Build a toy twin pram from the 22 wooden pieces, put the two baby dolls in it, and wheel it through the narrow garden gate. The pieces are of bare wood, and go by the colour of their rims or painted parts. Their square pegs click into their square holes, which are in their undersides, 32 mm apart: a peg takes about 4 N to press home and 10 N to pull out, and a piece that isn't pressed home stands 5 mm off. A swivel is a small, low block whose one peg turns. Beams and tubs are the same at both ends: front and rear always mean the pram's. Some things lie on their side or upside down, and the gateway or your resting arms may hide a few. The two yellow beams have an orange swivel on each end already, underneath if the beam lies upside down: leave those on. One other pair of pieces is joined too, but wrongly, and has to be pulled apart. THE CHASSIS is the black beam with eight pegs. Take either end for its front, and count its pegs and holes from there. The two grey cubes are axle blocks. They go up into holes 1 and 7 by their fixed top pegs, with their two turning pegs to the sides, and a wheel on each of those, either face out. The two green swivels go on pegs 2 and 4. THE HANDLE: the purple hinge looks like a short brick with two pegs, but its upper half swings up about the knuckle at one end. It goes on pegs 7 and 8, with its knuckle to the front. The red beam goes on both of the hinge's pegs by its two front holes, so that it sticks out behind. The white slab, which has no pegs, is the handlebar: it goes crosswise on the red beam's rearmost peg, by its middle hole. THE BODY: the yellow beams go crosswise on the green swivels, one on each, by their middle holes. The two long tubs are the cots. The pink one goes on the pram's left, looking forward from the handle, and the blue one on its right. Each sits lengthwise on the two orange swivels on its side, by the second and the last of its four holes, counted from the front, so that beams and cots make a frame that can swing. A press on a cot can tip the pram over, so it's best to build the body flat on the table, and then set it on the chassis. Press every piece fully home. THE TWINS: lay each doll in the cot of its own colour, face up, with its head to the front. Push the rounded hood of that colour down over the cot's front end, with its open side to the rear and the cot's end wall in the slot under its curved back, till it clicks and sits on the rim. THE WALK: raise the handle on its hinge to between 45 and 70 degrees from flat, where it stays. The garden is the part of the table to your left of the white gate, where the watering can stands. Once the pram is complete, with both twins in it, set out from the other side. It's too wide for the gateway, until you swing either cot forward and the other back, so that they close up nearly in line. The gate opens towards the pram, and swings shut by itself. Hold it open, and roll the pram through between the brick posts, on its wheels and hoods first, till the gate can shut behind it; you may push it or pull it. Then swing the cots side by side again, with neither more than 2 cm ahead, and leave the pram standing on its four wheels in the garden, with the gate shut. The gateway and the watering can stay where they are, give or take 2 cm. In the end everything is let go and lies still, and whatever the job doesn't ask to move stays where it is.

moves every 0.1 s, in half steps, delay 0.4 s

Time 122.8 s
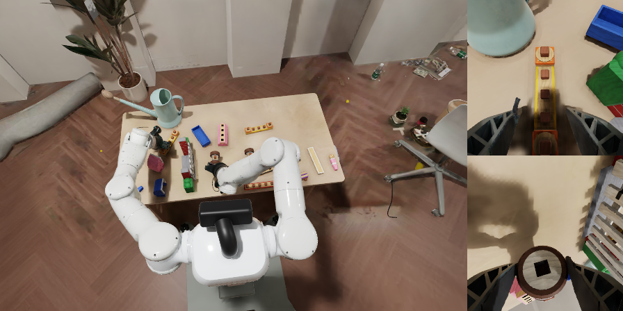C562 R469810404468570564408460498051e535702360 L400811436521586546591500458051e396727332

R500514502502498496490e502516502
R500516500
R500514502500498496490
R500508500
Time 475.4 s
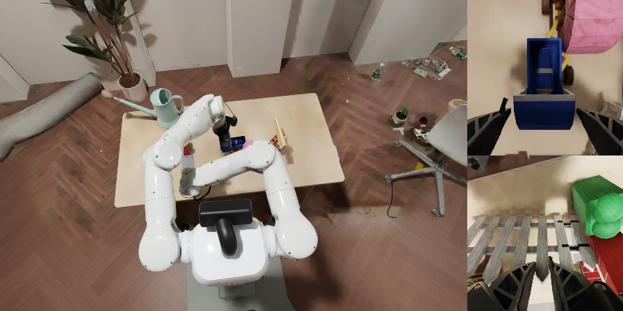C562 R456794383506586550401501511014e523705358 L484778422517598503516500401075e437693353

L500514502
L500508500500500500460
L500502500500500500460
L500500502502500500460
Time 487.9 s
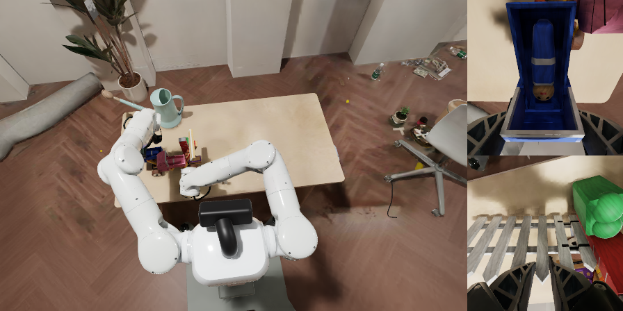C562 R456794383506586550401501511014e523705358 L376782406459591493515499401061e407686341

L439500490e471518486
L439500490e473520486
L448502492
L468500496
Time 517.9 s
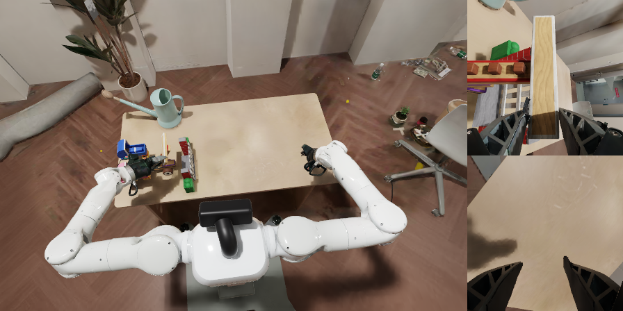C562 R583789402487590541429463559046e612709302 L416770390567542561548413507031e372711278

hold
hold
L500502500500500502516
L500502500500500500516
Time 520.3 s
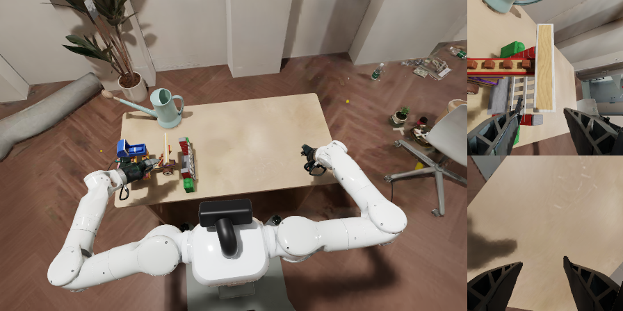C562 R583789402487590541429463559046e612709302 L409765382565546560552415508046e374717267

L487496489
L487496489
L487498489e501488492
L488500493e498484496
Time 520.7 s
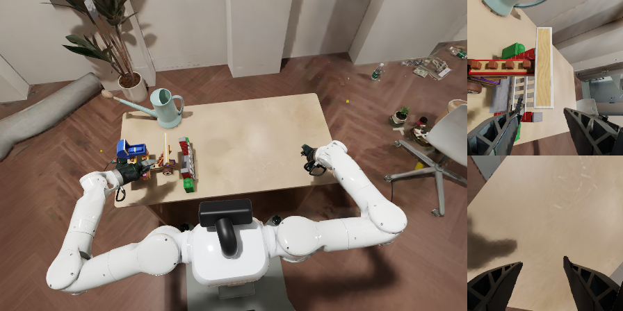C562 R583789402487590541429463559046e612709302 L407763380566546560552415508046e375717265

L492502495
L496502500
L498502500
L498504498
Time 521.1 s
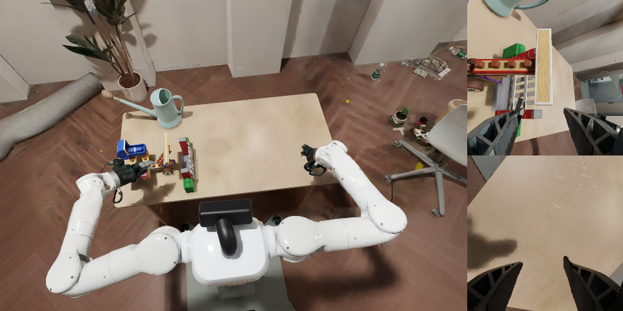C562 R583789402487590541429463559046e612709302 L405762378565546560552415508046e375716263

L498504498
hold
hold
hold
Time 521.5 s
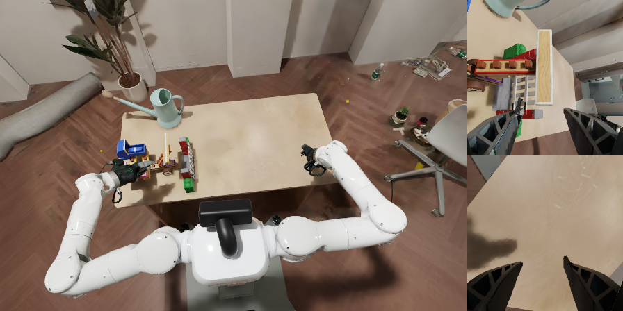C562 R583789402487590541429463559046e612709302 L405762378565546560552415508046e375716263

hold
hold
hold
hold
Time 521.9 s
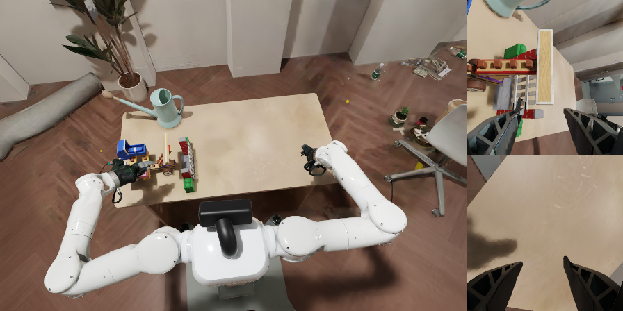C562 R583789402487590541429463559046e612709302 L405762378565546560552415508046e375716263

hold
hold
hold
hold
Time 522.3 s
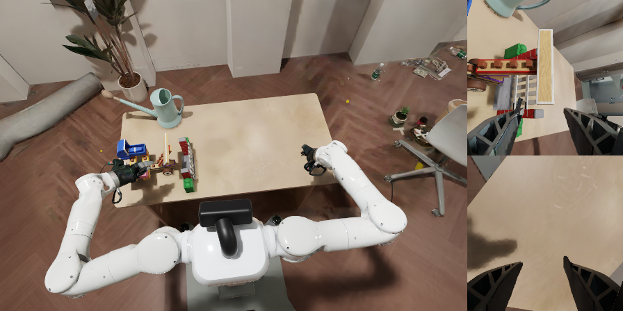C562 R583789402487590541429463559046e612709302 L405762378565546560552415508046e375716263

hold
hold
hold
hold
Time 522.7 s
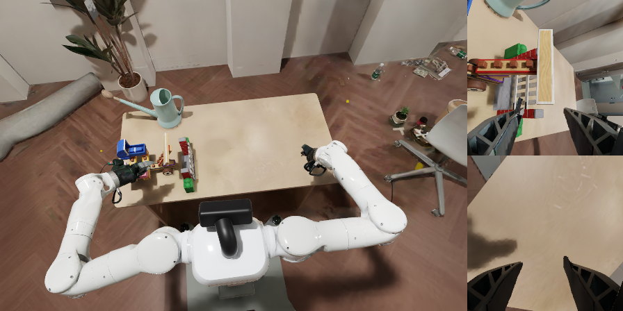C562 R583789402487590541429463559046e612709302 L405762378565546560552415508046e375716263

done
